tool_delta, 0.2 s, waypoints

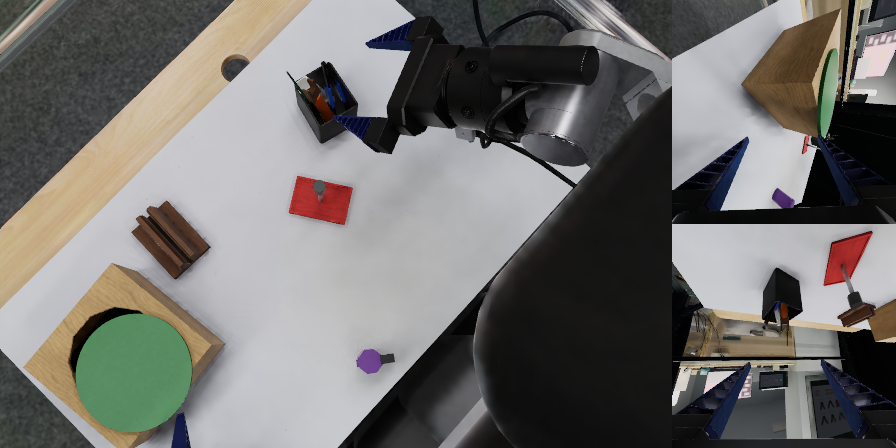R 27 801 312, -68 68 28, -39 0 -92, 103. L -191 917 -135, -27 56 79, -9 -83 55, 103. Camera 995, 0 99 16, 100 0 0

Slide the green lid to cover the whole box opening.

R500500500500501499501 L503501502500499499499
